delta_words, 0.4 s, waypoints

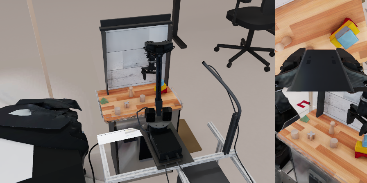R 69 726 1126, -1 100 -4, 100 1 -9, 55. Camera 839, 0 59 81, 100 0 0

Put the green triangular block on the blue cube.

R left 45 down 5 near 14 ccw 26 open 1
